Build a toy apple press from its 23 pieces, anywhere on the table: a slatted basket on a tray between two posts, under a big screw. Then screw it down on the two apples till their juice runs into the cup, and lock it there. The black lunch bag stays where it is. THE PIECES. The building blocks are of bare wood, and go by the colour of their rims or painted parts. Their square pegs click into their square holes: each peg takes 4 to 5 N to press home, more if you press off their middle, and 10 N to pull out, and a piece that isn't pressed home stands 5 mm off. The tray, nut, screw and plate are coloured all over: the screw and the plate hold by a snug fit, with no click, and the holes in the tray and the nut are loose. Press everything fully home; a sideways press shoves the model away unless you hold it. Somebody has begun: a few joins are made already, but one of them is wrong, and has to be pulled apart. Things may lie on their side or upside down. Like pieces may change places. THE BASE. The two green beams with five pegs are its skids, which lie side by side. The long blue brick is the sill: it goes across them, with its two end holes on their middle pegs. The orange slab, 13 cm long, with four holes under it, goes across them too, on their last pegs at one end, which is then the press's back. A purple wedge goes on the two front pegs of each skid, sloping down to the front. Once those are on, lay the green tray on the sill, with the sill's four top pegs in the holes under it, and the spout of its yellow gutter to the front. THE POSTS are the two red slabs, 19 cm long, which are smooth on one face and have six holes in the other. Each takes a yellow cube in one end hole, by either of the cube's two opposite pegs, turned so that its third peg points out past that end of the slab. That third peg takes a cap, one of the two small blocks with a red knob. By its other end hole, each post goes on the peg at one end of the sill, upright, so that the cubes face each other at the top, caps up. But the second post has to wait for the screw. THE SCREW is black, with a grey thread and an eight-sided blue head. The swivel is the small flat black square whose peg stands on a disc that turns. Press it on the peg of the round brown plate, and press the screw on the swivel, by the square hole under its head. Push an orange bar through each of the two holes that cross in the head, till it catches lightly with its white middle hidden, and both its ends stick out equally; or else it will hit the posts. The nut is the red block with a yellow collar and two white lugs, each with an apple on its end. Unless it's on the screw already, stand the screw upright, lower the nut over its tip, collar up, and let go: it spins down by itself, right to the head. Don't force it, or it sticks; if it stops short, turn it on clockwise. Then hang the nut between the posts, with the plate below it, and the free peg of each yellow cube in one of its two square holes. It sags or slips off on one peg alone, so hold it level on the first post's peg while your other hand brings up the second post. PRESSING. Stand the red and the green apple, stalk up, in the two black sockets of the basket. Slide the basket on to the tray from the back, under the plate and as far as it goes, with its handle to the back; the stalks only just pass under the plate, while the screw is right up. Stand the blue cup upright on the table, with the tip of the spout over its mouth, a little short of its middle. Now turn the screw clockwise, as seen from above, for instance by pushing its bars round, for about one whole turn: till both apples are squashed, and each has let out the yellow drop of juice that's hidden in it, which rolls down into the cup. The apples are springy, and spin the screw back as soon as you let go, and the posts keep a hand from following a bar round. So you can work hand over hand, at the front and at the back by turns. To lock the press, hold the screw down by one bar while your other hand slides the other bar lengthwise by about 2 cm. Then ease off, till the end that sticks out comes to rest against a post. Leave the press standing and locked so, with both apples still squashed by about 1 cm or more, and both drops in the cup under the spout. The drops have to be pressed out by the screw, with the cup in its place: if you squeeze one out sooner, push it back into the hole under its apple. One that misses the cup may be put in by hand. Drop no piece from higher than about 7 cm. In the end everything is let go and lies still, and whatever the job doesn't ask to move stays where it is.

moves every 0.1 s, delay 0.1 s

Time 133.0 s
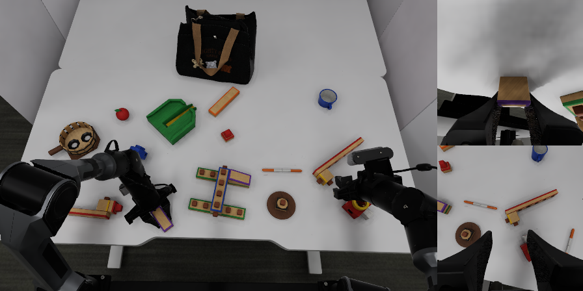C564 R579670314490583555598498520049 L464710296530587460580500560031

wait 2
L502488500
L504474500500498500490
L520465501500492497490
L534462503501488494490
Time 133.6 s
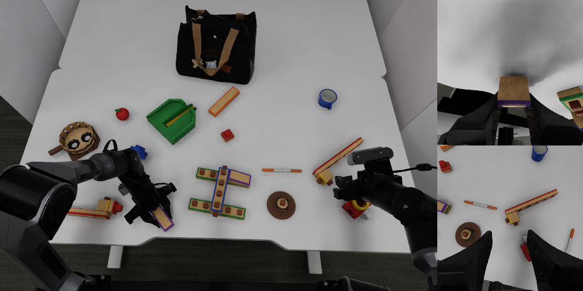C564 R579670314490583555598498520049 L465707296531587461578500562031

L542466506502485493490
L545468508502483492490
L541472509502484492490
L541473511503484492490
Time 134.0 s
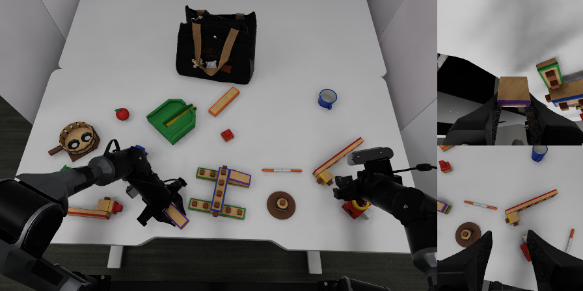C564 R579670314490583555598498520049 L477698296542584466568496573031

L542473512503484492490
L540473512503485493490
L541473512503484493490
L542473512503483492490
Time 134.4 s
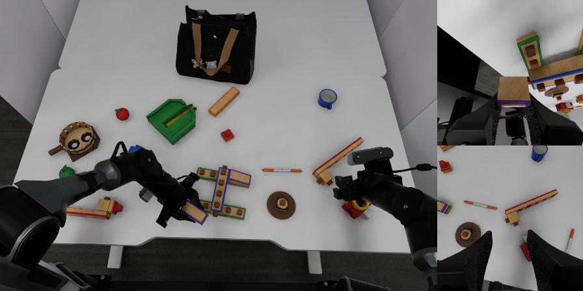C564 R579670314490583555598498520049 L489692297552582475554492584031

L540474512503484492490
L542481512501483493490
L545488512498482495490
L537493511497485496490
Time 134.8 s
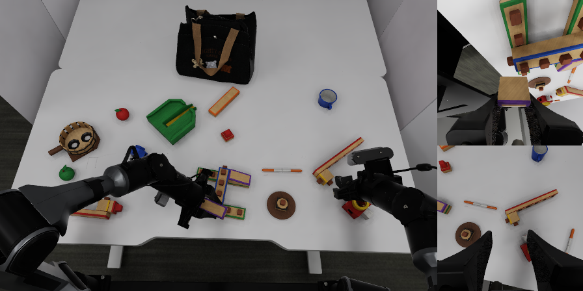C564 R579670314490583555598498520049 L502687299560579485538488592031

L532505509494487498490
L527512508492489499490
L523512507492490500490
L518512506495493500490
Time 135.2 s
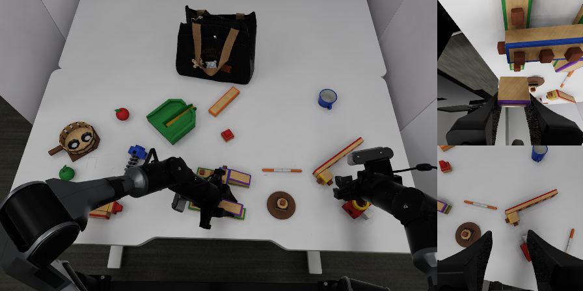C564 R579670314490583555598498520049 L511691300562578487525496597031

L514510506497495499490
L512509505499496498490
L509505505
L508503505
